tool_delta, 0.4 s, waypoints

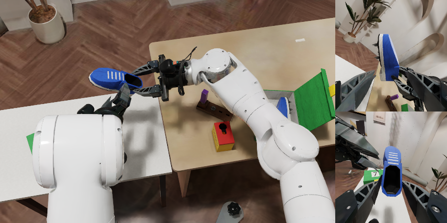R -109 785 534, -97 25 -4, -8 -15 99, 46. L -143 766 488, 14 22 97, 64 -76 8, 75. Camera 1051, 0 88 48, 100 0 0

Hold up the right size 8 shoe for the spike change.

R500500500500500500457 L498499528500500500502
